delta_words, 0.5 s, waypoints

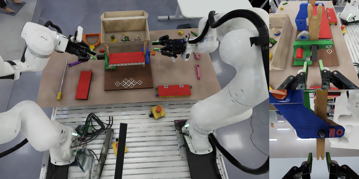R 107 707 605, -99 -10 -13, 12 7 -99, 39. L -242 750 575, 74 67 6, 13 -5 -99, 29. Camera 939, -1 90 43, 100 1 0

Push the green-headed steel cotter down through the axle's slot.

R right 88 down 39 away 74 tipaway 24 ccw 22 tipright 8 close 1 L left 88 down 38 near 7 tipnear 15 ccw 26 tipleft 15 close 1
